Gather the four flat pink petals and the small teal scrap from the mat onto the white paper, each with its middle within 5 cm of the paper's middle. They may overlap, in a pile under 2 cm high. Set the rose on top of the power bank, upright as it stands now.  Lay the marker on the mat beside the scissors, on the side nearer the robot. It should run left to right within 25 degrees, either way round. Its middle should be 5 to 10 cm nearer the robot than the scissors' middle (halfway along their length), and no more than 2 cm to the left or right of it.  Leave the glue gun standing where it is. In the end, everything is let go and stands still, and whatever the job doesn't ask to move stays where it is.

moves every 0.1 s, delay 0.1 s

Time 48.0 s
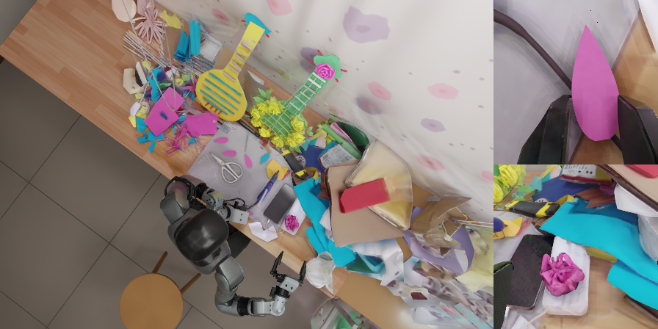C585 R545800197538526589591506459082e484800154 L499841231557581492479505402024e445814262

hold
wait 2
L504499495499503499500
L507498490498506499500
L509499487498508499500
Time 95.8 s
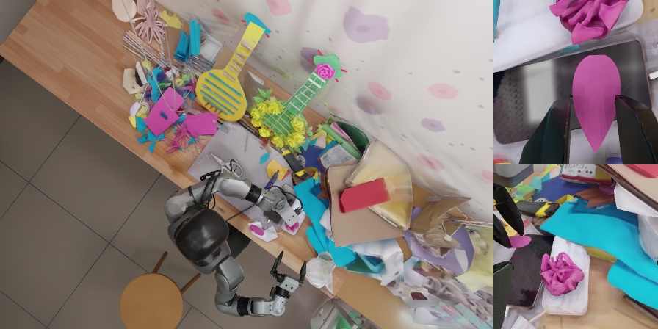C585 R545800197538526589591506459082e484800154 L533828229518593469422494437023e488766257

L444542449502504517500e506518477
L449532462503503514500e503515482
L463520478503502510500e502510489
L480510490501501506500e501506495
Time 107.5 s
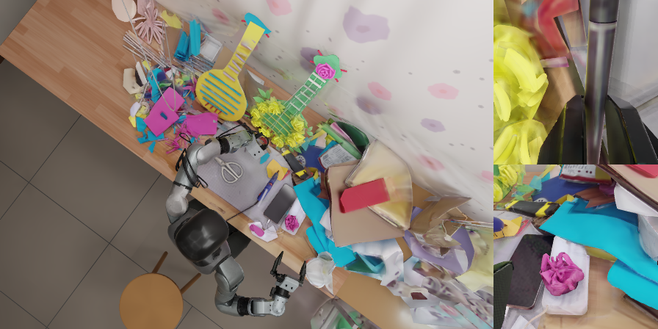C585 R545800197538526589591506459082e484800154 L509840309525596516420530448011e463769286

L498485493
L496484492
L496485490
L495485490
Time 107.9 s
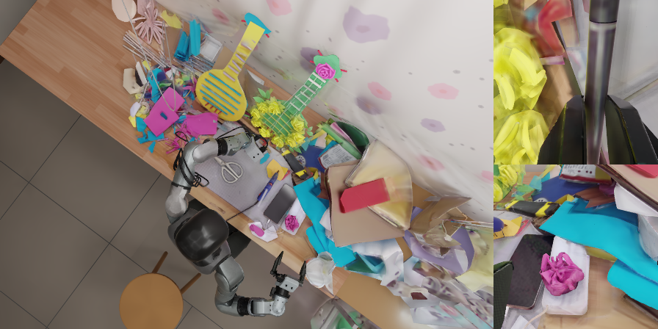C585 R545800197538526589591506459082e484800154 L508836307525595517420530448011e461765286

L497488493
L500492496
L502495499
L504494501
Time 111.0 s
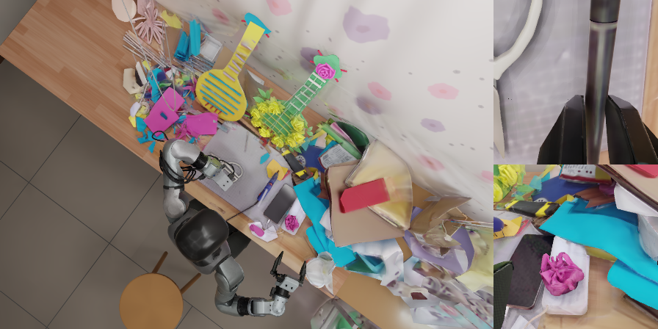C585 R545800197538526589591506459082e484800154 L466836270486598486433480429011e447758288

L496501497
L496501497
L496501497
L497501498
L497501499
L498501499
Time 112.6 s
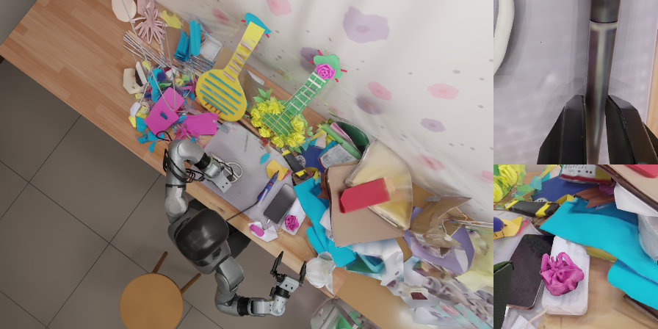C585 R545800197538526589591506459082e484800154 L463844268483597483434476429011e450763289

L503500504
L502500503
L502500503
L502500503
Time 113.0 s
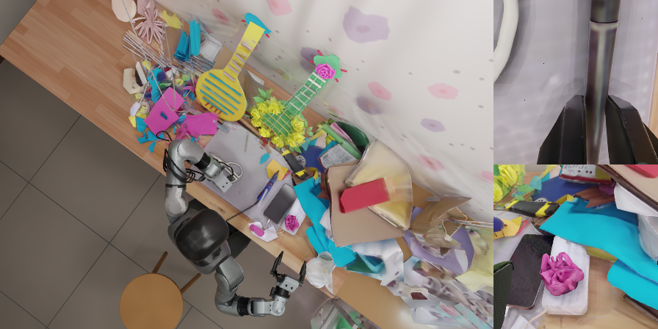C585 R545800197538526589591506459082e484800154 L464844268483597483433476429011e450763289

L502500503
L502500502
L501500502
hold
hold
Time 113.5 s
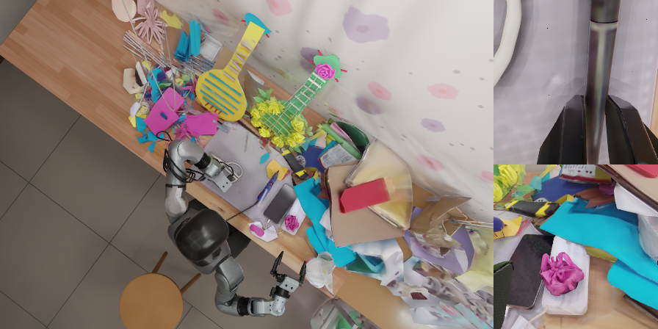C585 R545800197538526589591506459082e484800154 L464844268484597484433477429011e450763289

hold
L500500500500500500533
L500500500500500500532
L498493498499500501524
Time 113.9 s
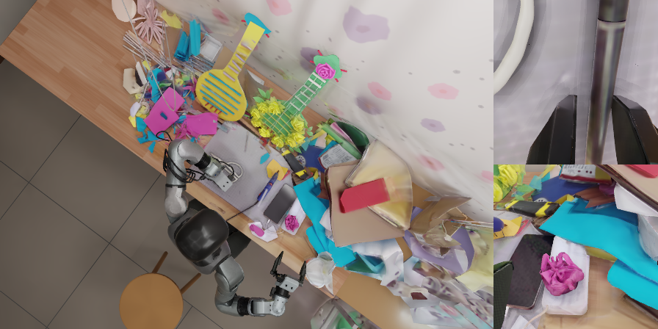C585 R545800197538526589591506459082e484800154 L464844269484598485433478429036e449762289

L499488497499500500506
L498484497
L496488495
L497494495
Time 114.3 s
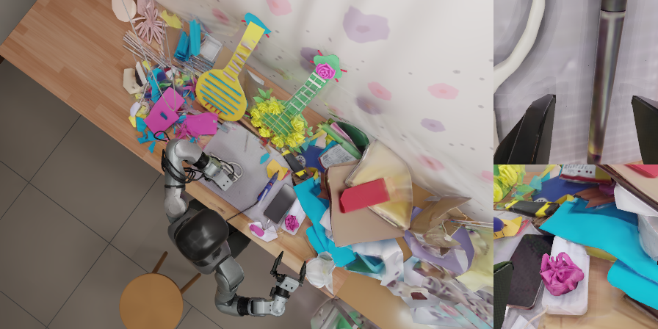C585 R545800197538526589591506459082e484800154 L465840270486598487433481429042e448760288

L497498495498500502500
L498499495
L498499495
L499499496
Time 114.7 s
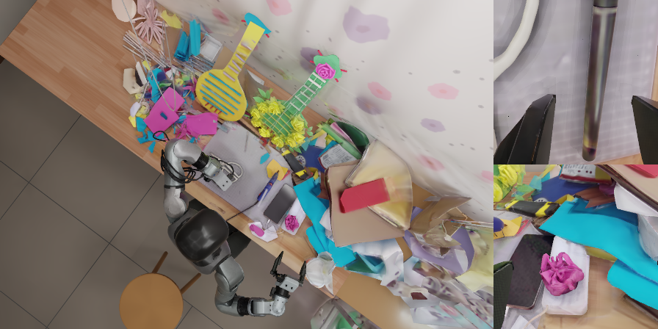C585 R545800197538526589591506459082e484800154 L465839270485598486433480429042e448760288

L499499497
L499500498
hold
hold
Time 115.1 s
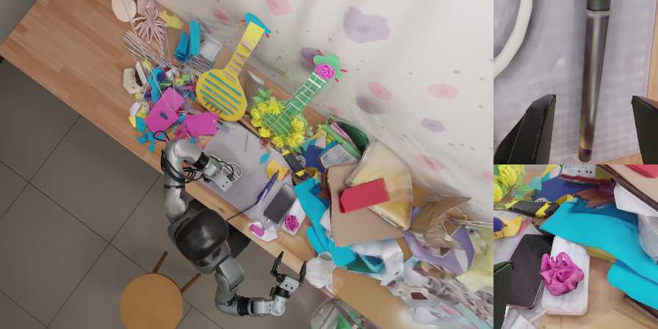C585 R545800197538526589591506459082e484800154 L464839269485598485433479429042e447760288

hold
L507500500500497497500e499501500
L526499500500490488500e495503501
L549495505501480477500e490505501
L566487513502472468500e485506501
L569478522503467466500e484505501
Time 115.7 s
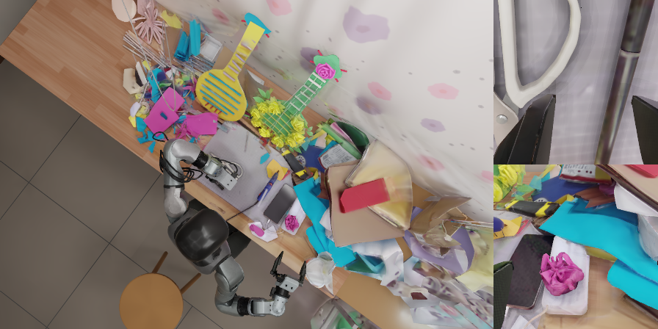C585 R545800197538526589591506459082e484800154 L477838270509599486445493417042e445761289

L560474527504468470500e486504500
L541478524503477479500e491503500
L522486514502488489500e496502500
L510493507501495495500
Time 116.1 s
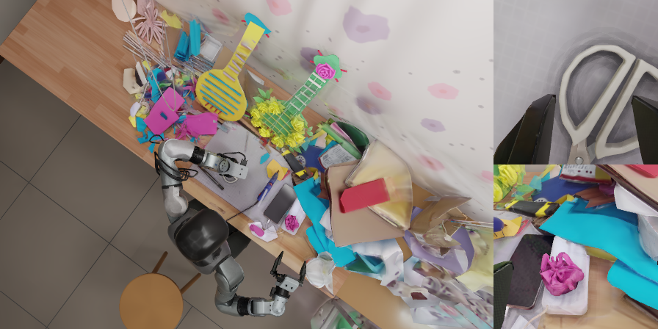C585 R545800197538526589591506459082e484800154 L492832278537593496471507405042e441762289

L505497503
L502498503
L502499503
L502499502
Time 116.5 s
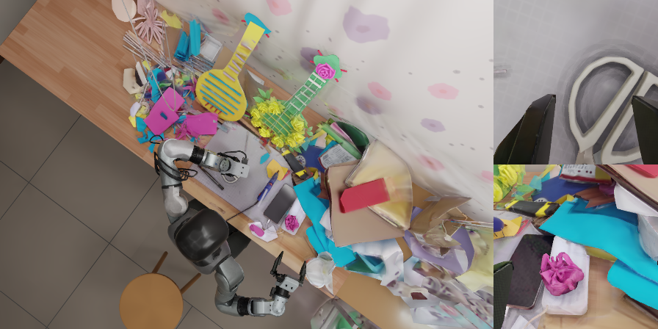C585 R545800197538526589591506459082e484800154 L493831278538592497472508404042e441762289

L501499502
hold
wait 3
L506501501500499498500e503502501
L522503503500494493500e509509502
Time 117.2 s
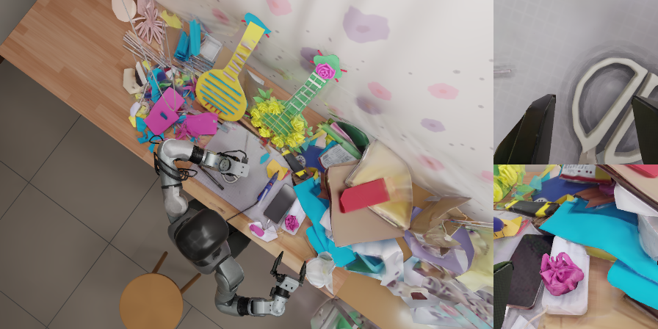C585 R545800197538526589591506459082e484800154 L494831278539592497473508404042e442764289

L541506507500487486500e516520503
L556507511499478479500e521530502
L561507518498470476500e521537499
L555508524496463477500e518542495
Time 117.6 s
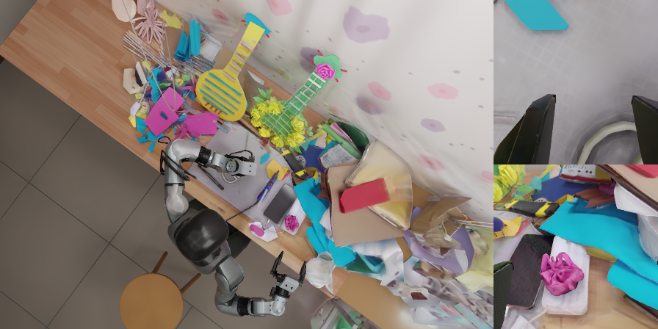C585 R545800197538526589591506459082e484800154 L509837280555583506496510401042e447773289

L540510528495459481500e514541492
L525509528496462486500e509534491
L514505522497473491500e505522493
L507500514499486495500e502510496
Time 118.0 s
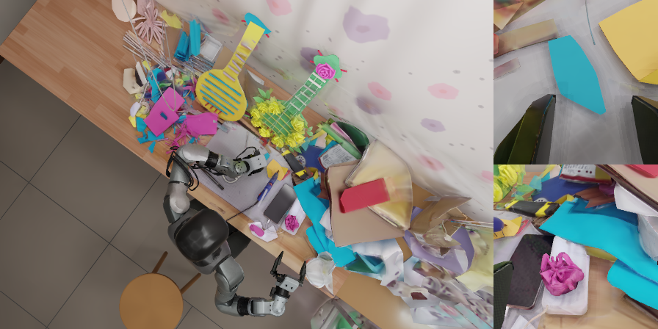C585 R545800197538526589591506459082e484800154 L519843287561575527539501408042e451785286

L504496508500494497500
L503496502
L502497500
L502498499
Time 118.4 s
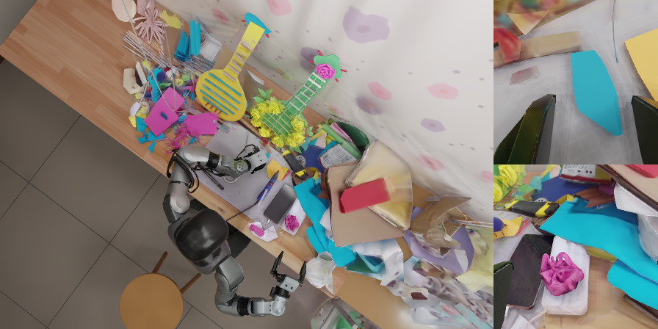C585 R545800197538526589591506459082e484800154 L520842289561573530544500410042e451787286

L502498499
L501498499
hold
hold
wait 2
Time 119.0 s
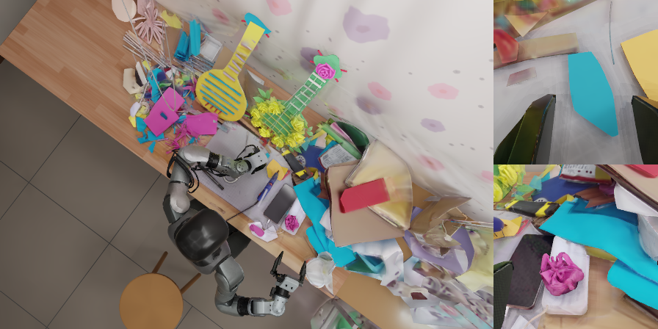C585 R545800197538526589591506459082e484800154 L520842288561573530544500410042e452788286

L500504501e500502499
L499512500e501506497
L498516500e501508496
L498512499e500506497
L499505500
L497505499
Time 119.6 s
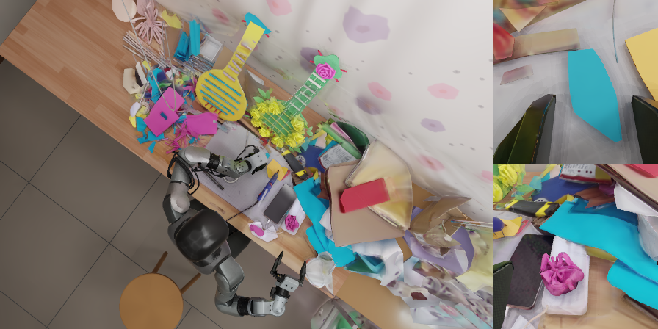C585 R545800197538526589591506459082e484800154 L520844289562572530545499411042e452789285

L497506499
L497506499
L497505499
L496505498
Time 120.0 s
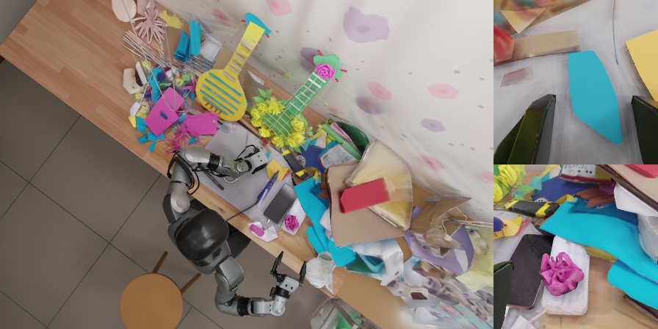C585 R545800197538526589591506459082e484800154 L521844289562572531545499410042e452789285

L496505498
L497505498
L497504499
L497504499
L497504498
L497504498
L498503498
L498503499
L497503499
L498503499
L498503499
L498503499
L498503499
L498503499
L498503499
L498503499
L498503499500501501460
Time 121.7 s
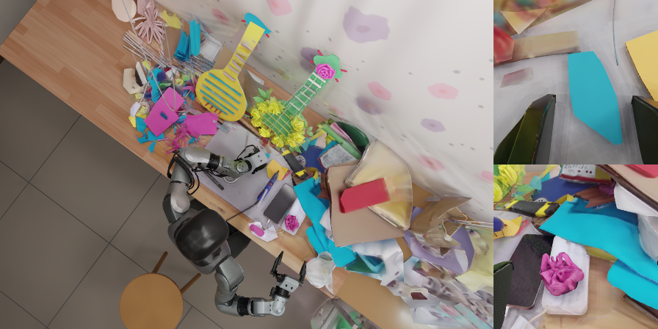C585 R545800197538526589591506459082e484800154 L521844289563572531545499410042e452789285

L498503499500501501460
L498503497499501501473
L498503497499501501480
L498503497499501501480
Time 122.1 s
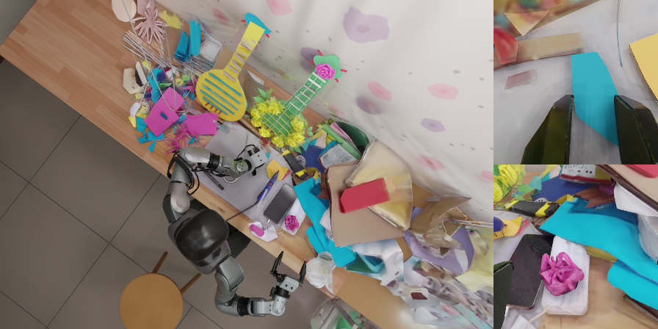C585 R545800197538526589591506459082e484800154 L521844289563571531545500410022e452789285

L498503497499501501480
L498503497
L499503498
L499502498
L499502498
L499502498
L499502498
L499502498
L499502498
L499502498
L499502498
L499502498
L499496498500500501507
L499490498
L499486498
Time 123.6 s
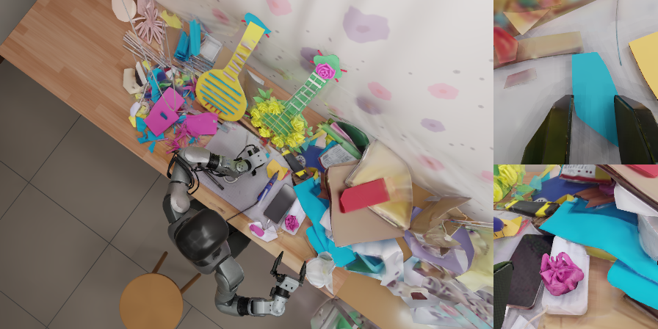C585 R545800197538526589591506459082e484800154 L520844288562573530544500410022e451789285

L502483501
L505484503
L507486505501499496500e498500500
L509486507502498495500e499501500
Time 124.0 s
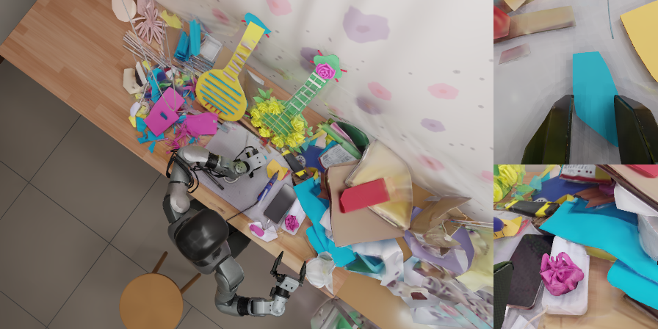C585 R545800197538526589591506459082e484800154 L517844286559576527542500409021e451788286

L510486507502498495500
L510486507502498495500
L509486508502498495500
L508488507502498496500
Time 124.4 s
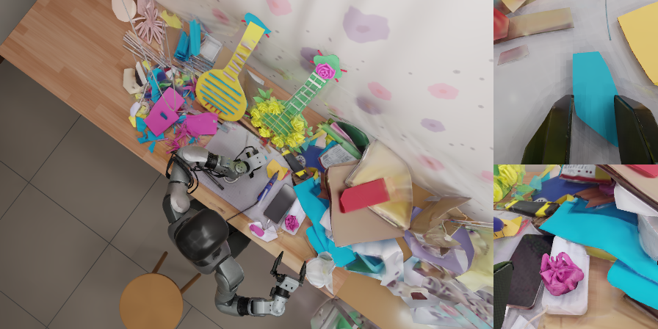C585 R545800197538526589591506459082e484800154 L518843287560575528543500409021e450788286

L505492505502499497500
L503496503
L502498501
hold
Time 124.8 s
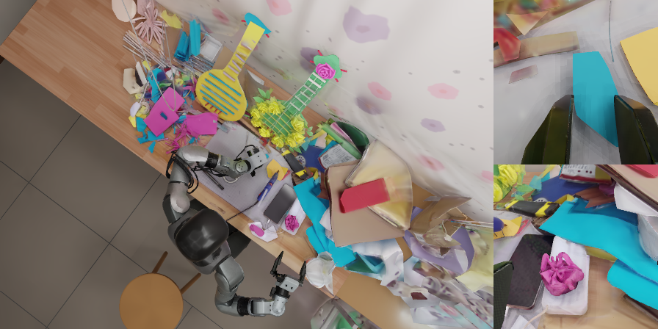C585 R545800197538526589591506459082e484800154 L519841288561573530543500410021e450788286

hold
L499500497500501500500e500500500
L496500489502506501500e498499501
L492500477505512503500e497498501
L486500466508517505500e495497502
L480499456509522505500e494497502
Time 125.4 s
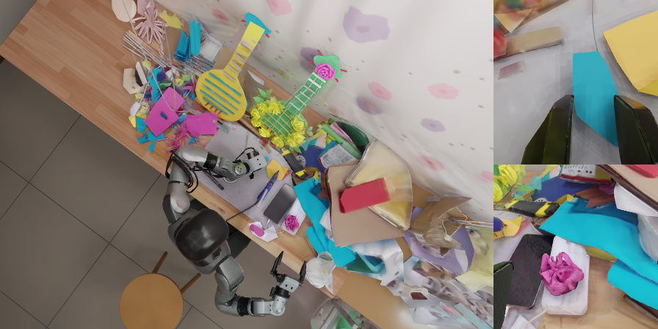C585 R545800197538526589591506459082e484800154 L518840282563573527534505406021e449787286

L475497450510525504500e492496502
L471494447509527502500e491496502
L469491446508526501500e491496502
L468488448507525499500e492496502
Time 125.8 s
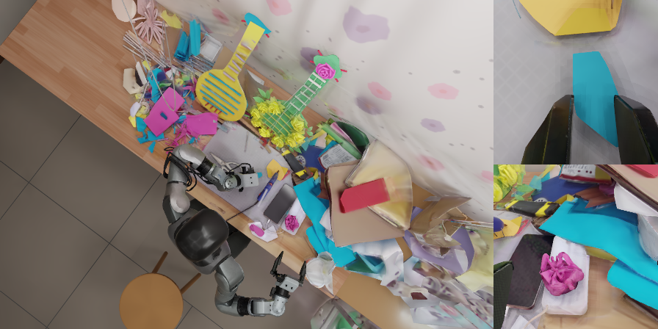C585 R545800197538526589591506459082e484800154 L509837266568572516505517402021e447785287

L469485451505522498500e493497501
L471485459503519498500e493497501
L476487467501514498500e494498501
L483492479500509499500e496499500
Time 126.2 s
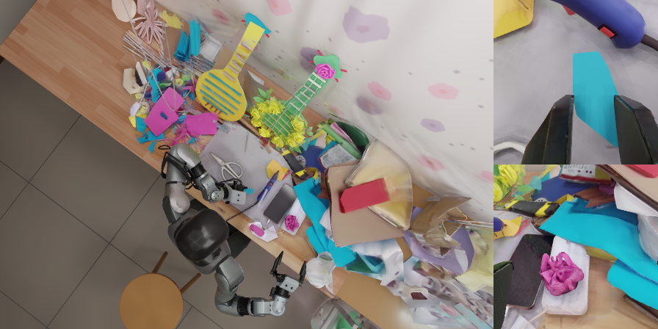C585 R545800197538526589591506459082e484800154 L501831252573568503484522404021e444784287

L489498488499505501500e498500500
L493502495
L495503496
L495503496
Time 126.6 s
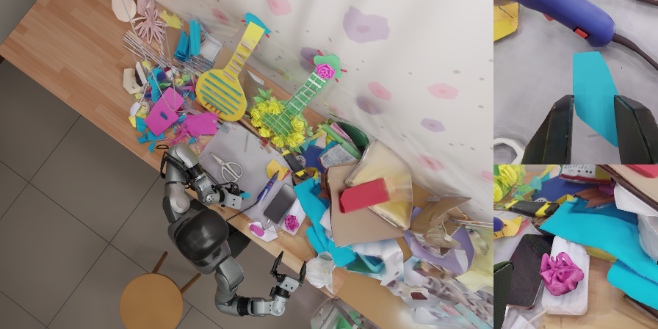C585 R545800197538526589591506459082e484800154 L500829250574567501481522404021e444784288

L495504496
L495504496
L495504496
L496503497
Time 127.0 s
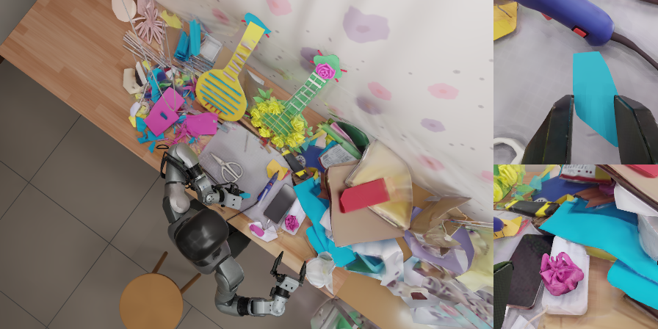C585 R545800197538526589591506459082e484800154 L499830250573568500480522405021e444784288

L498502498
hold
hold
L502502497500502499500e501503499
L508506486499507498500e507511496
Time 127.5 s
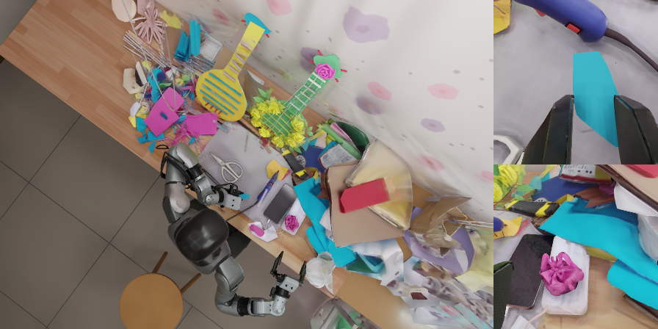C585 R545800197538526589591506459082e484800154 L498830249573569499479521405021e445786287

L516511472498513497500e515521492
L523514460497517496500e521530486
L527515454496518495500e523535479
L528515451496517495500e522536473
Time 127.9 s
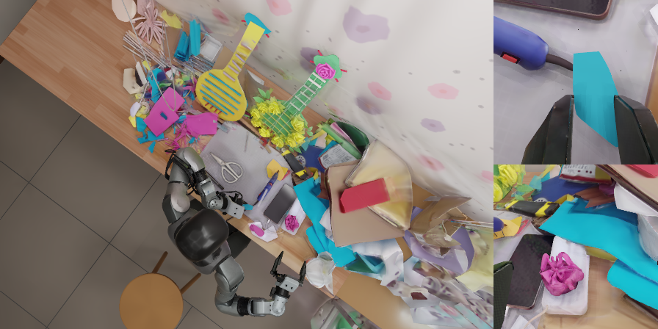C585 R545800197538526589591506459082e484800154 L504836233572566479460515409021e450794282

L527512451496514495500e520534469
L524509457496511497500e517528468
L519506467497508498500e512521473
L514503480499504499500e508513482
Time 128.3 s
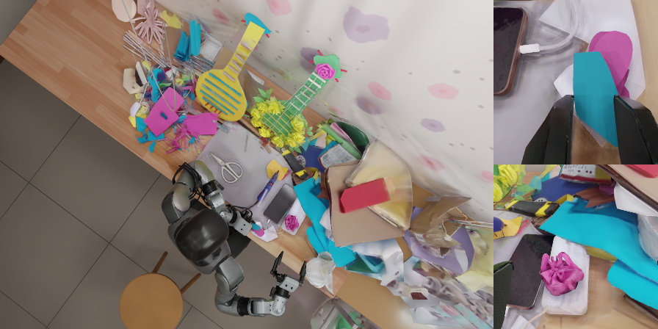C585 R545800197538526589591506459082e484800154 L511839216569562463446510416021e456805272

L508501493e504505491
L505500500
L503499501
L502498500
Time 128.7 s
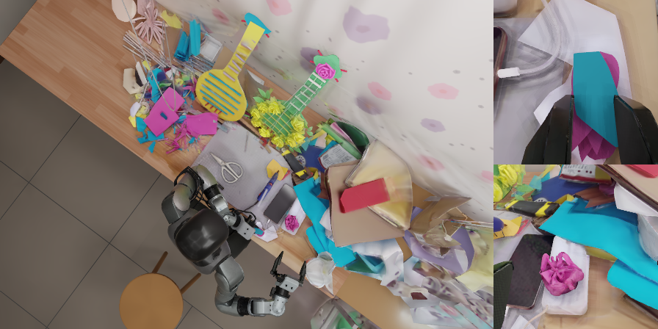C585 R545800197538526589591506459082e484800154 L513840214569562462445510417021e458807269

L502498500
L502498500
L502498499
L501498499
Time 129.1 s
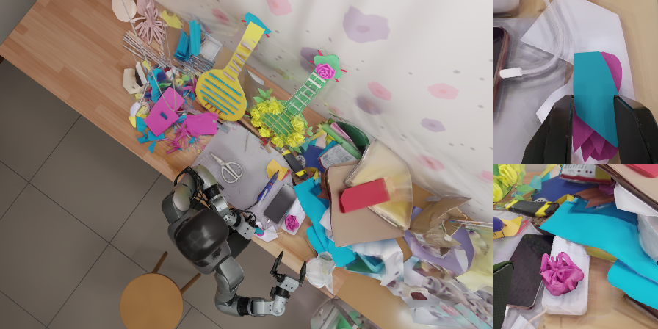C585 R545800197538526589591506459082e484800154 L513840214569562463446511417021e458807269

hold
hold
hold
L500500500500500500523
L500499500500500500523
